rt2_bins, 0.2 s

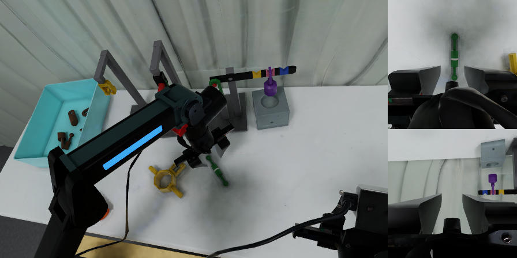R 293 -306 235, 87 -6 -49, 7 100 0, 29. L 412 -18 69, -8 -9 -99, -66 75 -1, 41. Camera 165 -189 705, 45 32 -84, 20 -95 -26

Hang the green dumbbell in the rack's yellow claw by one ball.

0 128 128 128 128 129 128 164 128 128 128 129 127 128 130
